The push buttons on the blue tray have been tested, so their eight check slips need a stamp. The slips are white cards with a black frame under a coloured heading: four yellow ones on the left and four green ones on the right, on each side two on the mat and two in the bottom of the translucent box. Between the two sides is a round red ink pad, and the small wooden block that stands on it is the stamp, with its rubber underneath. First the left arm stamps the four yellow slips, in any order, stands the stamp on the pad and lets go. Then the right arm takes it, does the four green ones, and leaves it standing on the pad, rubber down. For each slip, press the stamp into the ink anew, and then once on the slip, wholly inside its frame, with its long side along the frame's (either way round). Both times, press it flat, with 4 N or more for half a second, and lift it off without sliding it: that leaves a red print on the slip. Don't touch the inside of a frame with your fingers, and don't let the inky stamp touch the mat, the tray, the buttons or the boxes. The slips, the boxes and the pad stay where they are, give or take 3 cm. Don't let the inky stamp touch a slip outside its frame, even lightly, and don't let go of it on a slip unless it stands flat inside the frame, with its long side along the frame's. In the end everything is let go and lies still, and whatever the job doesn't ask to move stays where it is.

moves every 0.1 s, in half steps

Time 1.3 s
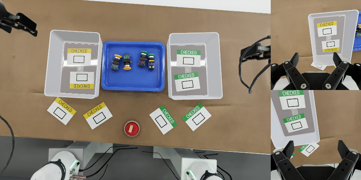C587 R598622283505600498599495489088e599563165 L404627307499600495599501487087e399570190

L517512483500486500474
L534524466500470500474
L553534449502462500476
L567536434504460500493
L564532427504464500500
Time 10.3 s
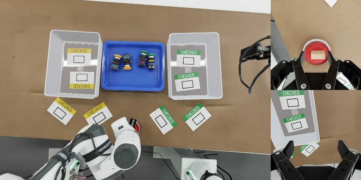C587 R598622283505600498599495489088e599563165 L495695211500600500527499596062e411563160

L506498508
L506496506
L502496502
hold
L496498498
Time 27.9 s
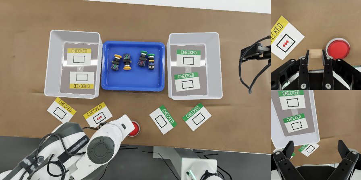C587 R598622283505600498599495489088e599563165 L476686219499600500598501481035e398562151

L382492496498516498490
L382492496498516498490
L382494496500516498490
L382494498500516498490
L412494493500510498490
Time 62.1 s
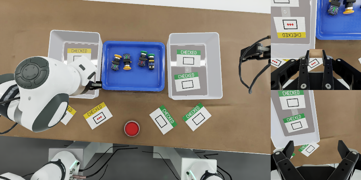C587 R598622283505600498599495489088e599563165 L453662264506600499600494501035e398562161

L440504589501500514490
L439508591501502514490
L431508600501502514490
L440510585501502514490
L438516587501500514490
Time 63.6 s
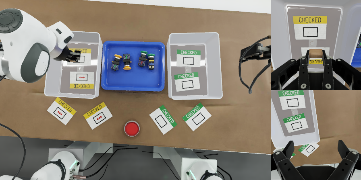C587 R598622283505600498599495489088e599563165 L428671295502600499600498501035e404567184

L471572566
L477576555
L484574547
L488572541
L488568537
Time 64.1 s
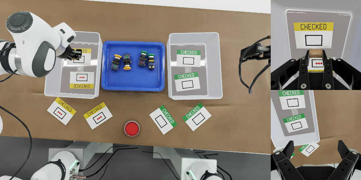C587 R598622283505600498599495489088e599563165 L424684301501600499600499501035e406571192

L488560535
L490546531
L491540526
L493538524
L493538524
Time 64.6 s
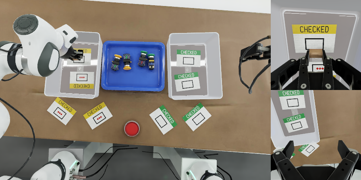C587 R598622283505600498599495489088e599563165 L423689302500600499600500501035e407573195

L493540524
L493542522
L493542520
L493538520
L493532518
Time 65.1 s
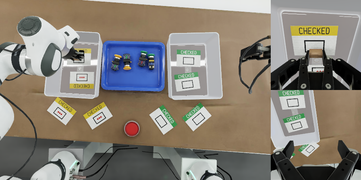C587 R598622283505600498599495489088e599563165 L423692303500600499600500501035e408574197

L493526518
L493522518
L495522518
L495522518
L495520516
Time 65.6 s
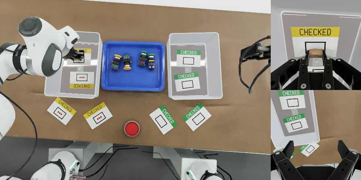C587 R598622283505600498599495489088e599563165 L423694303500600499600500501035e408574198

L499514514
L503506512
L504500508
L502496504
L500496500
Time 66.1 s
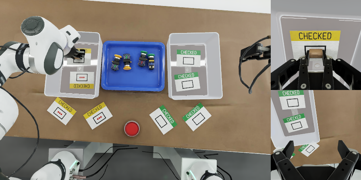C587 R598622283505600498599495489088e599563165 L423696305500600500600500501035e409576200

L498496496
L498498494
L498498494
L500498494
L500498494
L500498494
L500498494
L500498494
L500504494
L500512496
L500518496
L500526496
L500532496
L500534498498500500490
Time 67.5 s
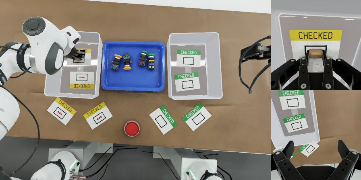C587 R598622283505600498599495489088e599563165 L423697305499600498600501501035e409576200

L500540498
L500550494
L500550492
L499548490
L499550490
L499550490
L499548490
L499550490
L499548490
L499548490
L499500490
L499450490502500498490
L503406484
L509364478
L524348459
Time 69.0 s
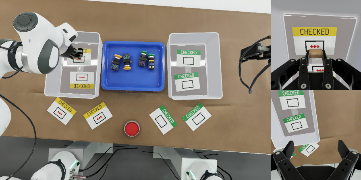C587 R598622283505600498599495489088e599563165 L424686303501600498600499500035e407573195

L537350442
L546386430
L548422423502498508490
L544450422502498508490
L527476439502498508490
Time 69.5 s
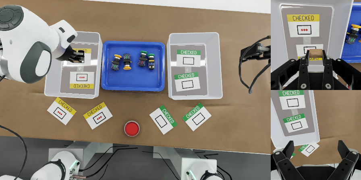C587 R598622283505600498599495489088e599563165 L435666292504600498600496500035e404566181

L525486437502498508490
L526488431502498508490
L536486420503498510490
L527488433505498510490
L528490430504498508490
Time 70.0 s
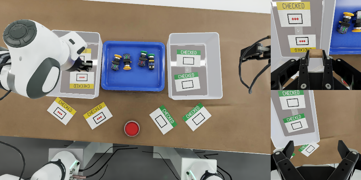C587 R598622283505600498599495489088e599563165 L444663282503600497600497499035e403564174

L528494428504498508490
L534498420504496508490
L525498437504498508490
L527502435506498508490
L529504432506498508490
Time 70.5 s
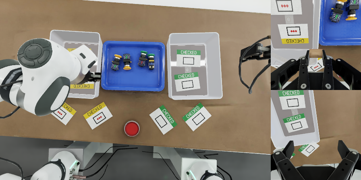C587 R598622283505600498599495489088e599563165 L452663270503600496600497499035e401563168

L536508426506496508490
L525506441508498506490
L527508441508498506490
L529512440510498505490
L539516434510496503490
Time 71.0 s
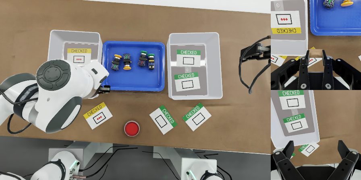C587 R598622283505600498599495489088e599563165 L460664259502600495600498499035e400562163

L529514448510498503490
L531516446510498503490
L535518444510496501490
L543520436510496501490
L533518448510496501490
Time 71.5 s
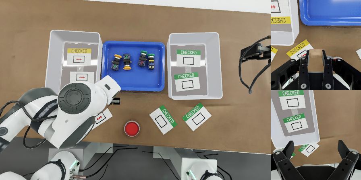C587 R598622283505600498599495489088e599563165 L470668246500600496600500499035e400562159

L535520444508498500490
L537522444508496500490
L545526436508496500490
L535520448508496498490
L537522444508496498490
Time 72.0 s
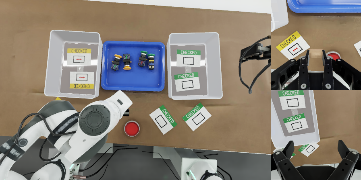C587 R598622283505600498599495489088e599563165 L478672235499600497600501499035e401562157

L539526442506496498490
L547530434506496498490
L539524446506496496490
L541530446506496496490
L545536446504496496490
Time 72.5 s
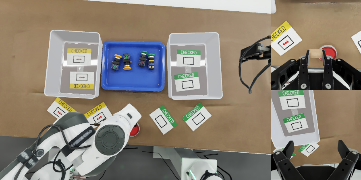C587 R598622283505600498599495489088e599563165 L485676226498600498600502498035e402562156

L551544439504494496490
L543538450502494496490
L544546454502496496490
L538546462502496496490
L536548466502496496490
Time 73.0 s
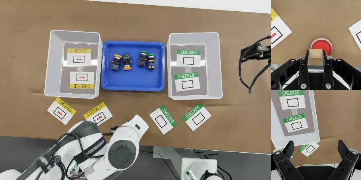C587 R598622283505600498599495489088e599563165 L492682216498600499600502498035e405562157

L532546468500496496490
L529540472502496496490
L523528483502496496490
L515526489502496496490
L512526495502496496490
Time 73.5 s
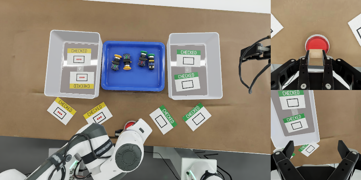C587 R598622283505600498599495489088e599563165 L496687212498600498600502498035e408563159

L508528498502496496490
L508530498504496496490
L508530496504496496490
L508530496504496498490
L508524498
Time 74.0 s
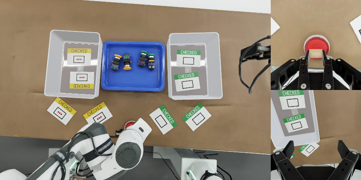C587 R598622283505600498599495489088e599563165 L496691211499600498600501499035e409563161

L508518498
L506514500
L506510502504496498490
L506508502504498498490
L506508502504498498490
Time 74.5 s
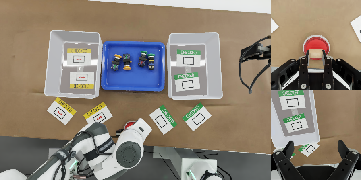C587 R598622283505600498599495489088e599563165 L496692211499600497600501500035e410563162

L504508502
L502508500
L498504502
L496502504
L496498506
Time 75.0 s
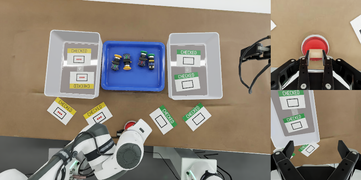C587 R598622283505600498599495489088e599563165 L497693211500600499600500500035e410563162

L498498504
L498498504
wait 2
L500504500
L500512500
L500516500
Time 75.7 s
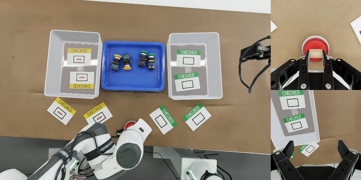C587 R598622283505600498599495489088e599563165 L497693212500600499600500500035e411563162

L500522500
L500518498
L502512500
L502508500500500500527
L500508500500500500527
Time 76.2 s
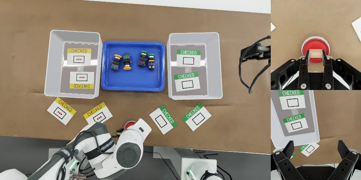C587 R598622283505600498599495489088e599563165 L497695212500600499600500500035e411563163

L500508498500498500527
L500508498500498500519
L500506500500500500506
hold
hold
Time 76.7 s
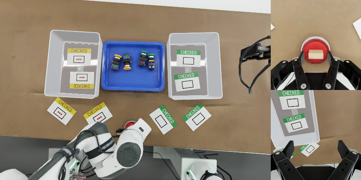C587 R598622283505600498599495489088e599563165 L497696211500600499600500500061e412564163

hold
hold
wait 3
R477516487500498500474
R457530474500498502474
R436544461500496502475 L500472500
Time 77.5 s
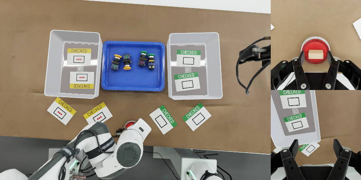C587 R596624282505600497599495490067e598563164 L497696211500600499600500500061e411563163

R423554452502498502490 L500444500
R419554442 L500418500
R441538451 L498426498
R443536447504500504500 L472430497
R441538447504500506500 L446440497
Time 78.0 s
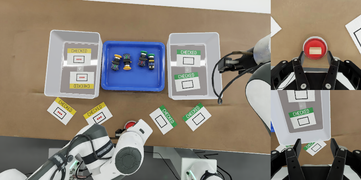C587 R583632276506600497600494493063e597562159 L496687213500600502600500501061e407562159

R431546443504500506500 L424442498494500500500
R446536453504500506500 L436456493494500498500
R441538451504500506500 L425460488492500498500
R437538449504500506500 L417466486492500498500
R429544444504502506500 L403466487492500498500
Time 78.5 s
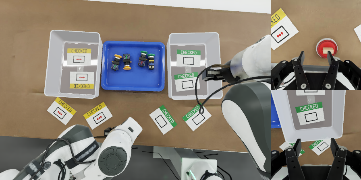C587 R573639270505600497600495495063e595561154 L485680216498600503600502500061e399562152

R444534453 L425472486492500496500
R443536451 L421470486492500494500
R439536449502500506500 L417470484494500494500
R429542446502500506500 L407468487492500494500
R446532455504500506500 L427474484494500494500
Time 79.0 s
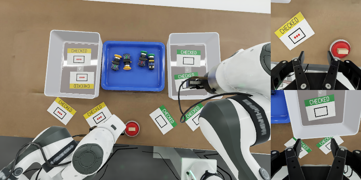C587 R561646263504600497600496496063e594561151 L470676218498600502600502501061e389563144

R444534453504502504500 L423474484494500494500
R441536449504502506500 L419474484494500496500
R433542443504502506500 L407472489494502496500
R448532453504502506500 L427476490494502496500
R448534453502500504500 L425476490496502496500
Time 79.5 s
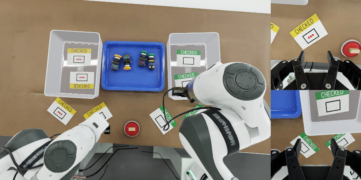C587 R550652257504600498600496498063e593561149 L457673219499600501600501501061e382565136

R443536451502500506500 L423476490
R433544447502500506500 L413476492
R450534457504502506500 L430480494
R448538455504502504500 L439482491
R446540455502502506500 L449486491
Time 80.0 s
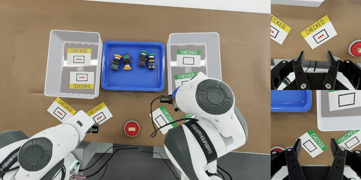C587 R540659250503600499600497500063e592561148 L447670220500600500600500502061e377568130

R435546449502502506500 L449486491
R450536459 L459488490
R448542459 L469490490
R444548461500502506500 L479492487
R434556457500500506500 L483494487
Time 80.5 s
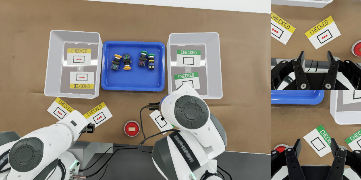C587 R531666244502600500600498501063e591561147 L443669221500600500600500502061e375570127

R446548467 L483494489
R448550469 L483494489
R455550474 L486494491
R457548476 L490494493
R459546476 L496496494
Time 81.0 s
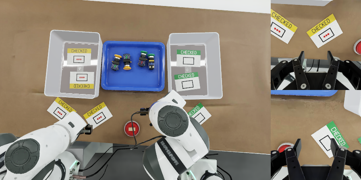C587 R523673238501600500600499501063e589561150 L441668219500600499600500500061e374571125

R465542480
R473532485
R479528489 L504502502
R484524491 L504502502
R484526491 L504502502
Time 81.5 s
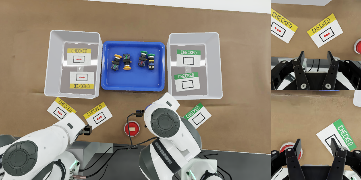C587 R519677236501600499600499501063e588562152 L441668219500600500600500500061e373572124

R484526491 L504502502
R484528491 L504502502
R484528491 L504502502
R488522493 L504502502
R492518496 L504502502
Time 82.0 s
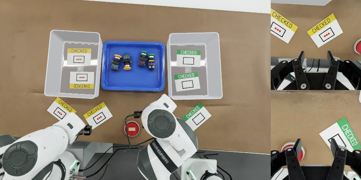C587 R517679235500600499600500501063e587562153 L441668219500600500600500500061e373572124

R494514498 L504502502
R496512498 L504502502
R496512498 L504502502
R496512498 L504500502
R498512498 L504498502
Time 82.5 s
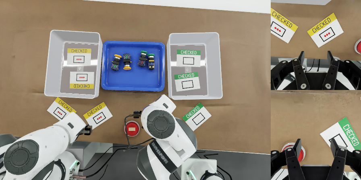C587 R516680235500600499600500500063e587562154 L440669219500600499600500500061e374571124

R500508500 L504498504
R500504502 L504496504
L504496504
L504498504
L504498502
